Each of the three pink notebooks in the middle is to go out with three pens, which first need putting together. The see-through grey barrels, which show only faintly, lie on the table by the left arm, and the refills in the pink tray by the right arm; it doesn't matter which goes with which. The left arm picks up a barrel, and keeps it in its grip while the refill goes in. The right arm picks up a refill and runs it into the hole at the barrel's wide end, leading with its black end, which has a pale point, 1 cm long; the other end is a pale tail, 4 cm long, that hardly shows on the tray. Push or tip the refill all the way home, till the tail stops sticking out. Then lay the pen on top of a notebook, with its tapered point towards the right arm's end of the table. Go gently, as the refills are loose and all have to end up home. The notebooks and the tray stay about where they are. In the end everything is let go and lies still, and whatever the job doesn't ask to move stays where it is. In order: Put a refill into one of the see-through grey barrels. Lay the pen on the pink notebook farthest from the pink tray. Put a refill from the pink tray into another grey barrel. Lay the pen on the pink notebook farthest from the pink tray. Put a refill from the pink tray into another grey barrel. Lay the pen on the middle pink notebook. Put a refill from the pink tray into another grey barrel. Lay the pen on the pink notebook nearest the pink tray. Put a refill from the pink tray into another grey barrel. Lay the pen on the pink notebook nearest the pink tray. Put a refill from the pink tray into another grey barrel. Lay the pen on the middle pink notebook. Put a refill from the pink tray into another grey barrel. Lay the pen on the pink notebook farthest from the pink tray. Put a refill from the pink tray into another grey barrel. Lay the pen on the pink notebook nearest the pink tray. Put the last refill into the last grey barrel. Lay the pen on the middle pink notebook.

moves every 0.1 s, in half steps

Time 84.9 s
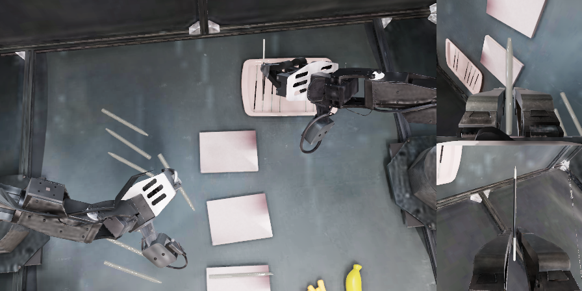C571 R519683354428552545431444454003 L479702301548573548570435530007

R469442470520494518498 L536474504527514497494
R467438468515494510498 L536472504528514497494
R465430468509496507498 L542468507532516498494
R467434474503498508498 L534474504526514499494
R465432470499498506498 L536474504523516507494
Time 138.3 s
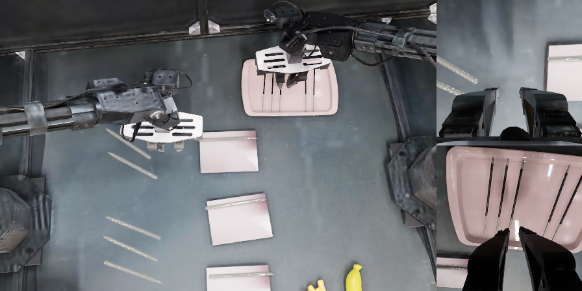C571 R535725361498600501600502507009 L471721324501600500400501497025

R496520504495536491500 L461502492502460502500
R496510504496524496500 L459502491500458502500
R496502504498512498500 L459504491500458502500
R496496504 L459506491500458502500
R494494503 L459506489500458502500
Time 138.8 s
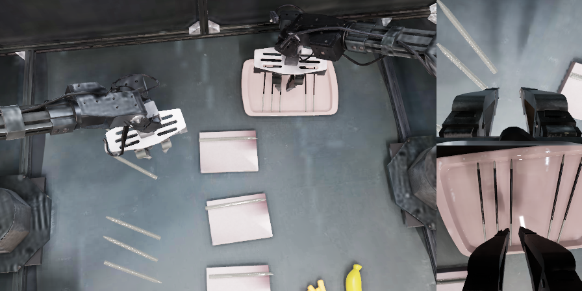C571 R534728361501600499600498493009 L464721322501600499407501463025

R494494503 L457506491500456502500
R496496502 L457506491500456504500
R496496502 L457508489500458504500
R498498502 L457512489500458504500
L459516489500462504500
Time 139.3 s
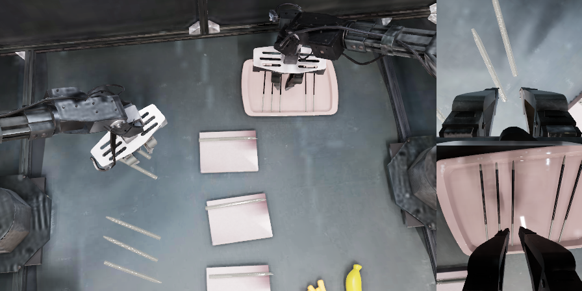C571 R534727361501600499600499492009 L456721320502600500426501433025

L463518492500468504500
L469516492500474504500
L476514495500484504500
L478514496500484504500
L476516495500480504500
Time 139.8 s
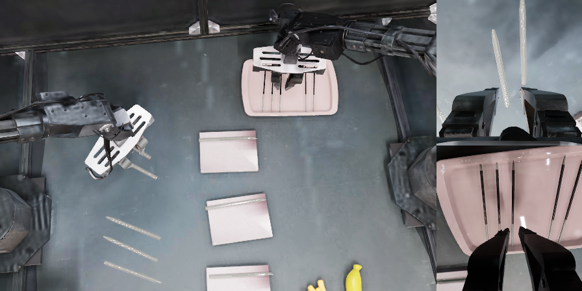C571 R534727361501600499600499492009 L452722319503600500441502420025

L476518495499476506500
L480516496499482506500
L480516496499486506500
L480514496500486504500
L482514496500492504500
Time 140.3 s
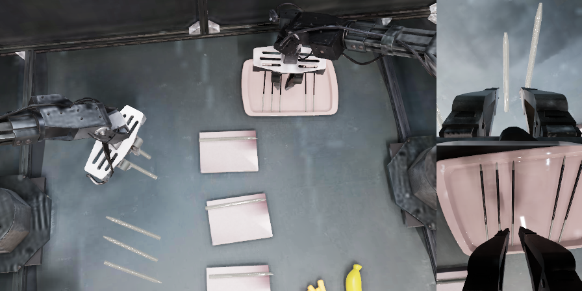C571 R534727361501600499600499492009 L451723318503600500453502412025

L486512498
L488512499
L488510499499500506500
L488510499499500506500
L488510497497502506500
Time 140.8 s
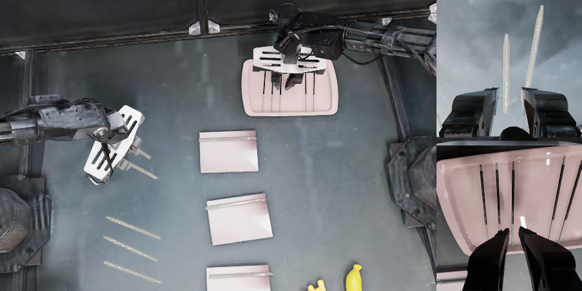C571 R534727361501600499600499492009 L450723318503600501454502411025

L490510497
L494508497
L496506498
L498504500
hold
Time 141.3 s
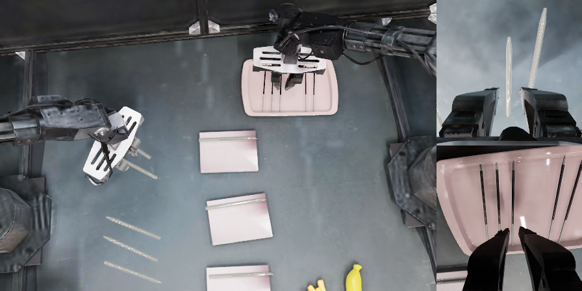C571 R534727361501600499600499492009 L449724318501600500453500411025

hold
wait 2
R500502502 L500504500
R502504504 L498510498
R501512508500502500500 L498520498
R501518510 L498528500
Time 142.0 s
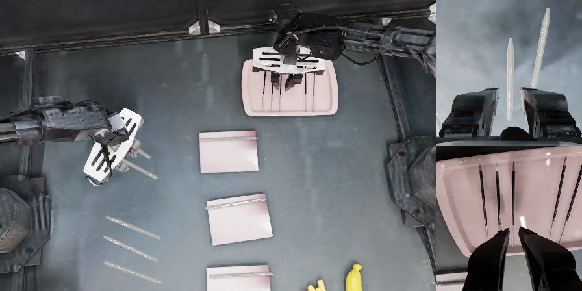C571 R534728362501600499600499492009 L449727318501600499453500412025

R501516508 L500522500
R501514506 L500520500
R502514504 L502518502
R502516502 L502518502
R504518500 L500516502
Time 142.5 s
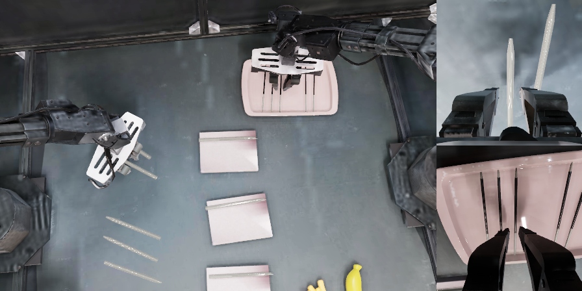C571 R533731363501600500600499492009 L449731318501600499453500412025

R504514500 L500512500
R506516499 L500512500
R508518499 L502512502
R508516497 L500508502
R508512497 L500504500
